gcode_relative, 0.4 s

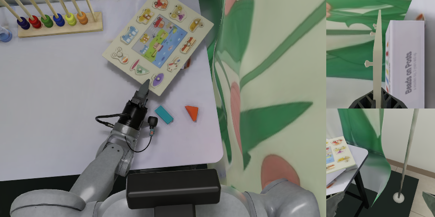R 350 -387 315, 73 34 -59, 40 -91 -2, 78. L 362 45 83, 91 -42 -4, -3 2 -100, 3. Camera 87 12 996, 20 -1 -98, -6 -100 0

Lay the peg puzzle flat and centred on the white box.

T2 G91 G1 X-0.8 Y0.0 Z-8.8 A0.5 B1.4 C-0.2 S0.0
